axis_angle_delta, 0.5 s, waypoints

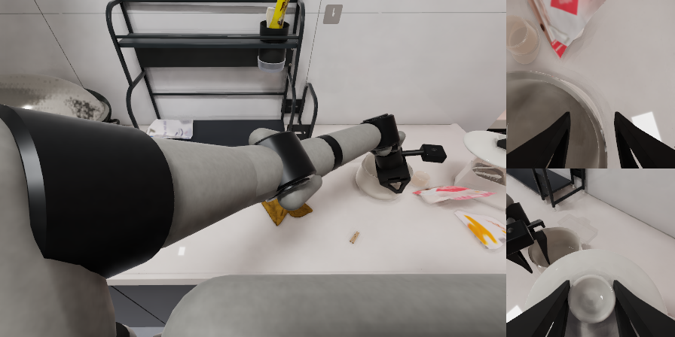R 459 -509 228, 65 60 -48, 68 -74 -1, 38. L 462 -336 69, -13 -52 -84, -96 26 -1, 40. Base. Camera 62 58 550, 69 0 -72, 0 -100 0

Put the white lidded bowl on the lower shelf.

right position: 0.0 0.0 0.0; gripper: 0.0
left position: -0.2 0.1 -0.3; rotation: -0.89 0.45 -0.11 0.7; gripper: 3.1
